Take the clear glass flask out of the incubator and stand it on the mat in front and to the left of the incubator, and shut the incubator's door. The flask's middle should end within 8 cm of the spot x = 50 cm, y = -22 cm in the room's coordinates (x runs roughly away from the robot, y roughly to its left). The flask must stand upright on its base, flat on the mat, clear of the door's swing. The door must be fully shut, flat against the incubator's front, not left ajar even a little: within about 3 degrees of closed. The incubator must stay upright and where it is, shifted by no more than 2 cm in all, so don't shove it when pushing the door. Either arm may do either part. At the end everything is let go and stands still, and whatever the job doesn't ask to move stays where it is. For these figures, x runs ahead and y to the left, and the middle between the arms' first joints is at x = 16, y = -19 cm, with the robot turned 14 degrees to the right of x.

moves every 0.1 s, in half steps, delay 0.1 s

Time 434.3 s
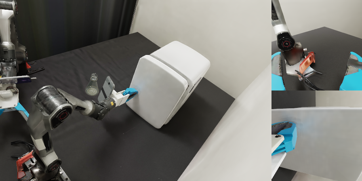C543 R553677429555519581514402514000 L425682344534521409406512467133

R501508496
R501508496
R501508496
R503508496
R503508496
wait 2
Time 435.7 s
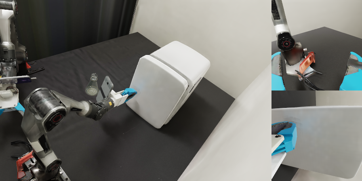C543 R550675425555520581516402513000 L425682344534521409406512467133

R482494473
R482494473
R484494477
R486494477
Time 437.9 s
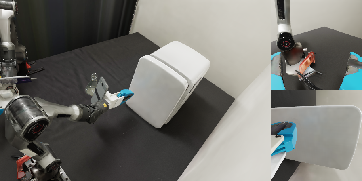C543 R545672419555520581516402514000 L425682344534521409406512467133

hold
hold
hold
hold
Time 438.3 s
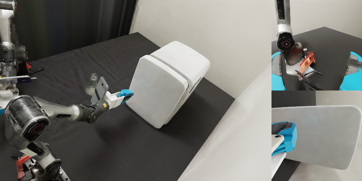C543 R545672419555520581516402514000 L425682344534521409406512467133

hold
hold
hold
hold
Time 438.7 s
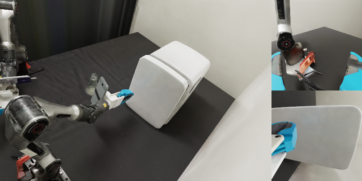C543 R545672419555520581516402514000 L425682344534521409406512467133

done
